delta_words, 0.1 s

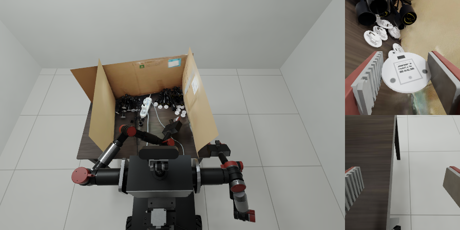R 341 1253 480, -5 63 77, 100 3 3, 70. L 64 1240 667, 37 32 87, 71 -71 -4, 37. Camera 1324, 2 87 49, 100 -2 0

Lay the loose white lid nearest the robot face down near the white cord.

L left 5 up 1 near 5 tipnear 5 ccw 7 tipright 13 close 4
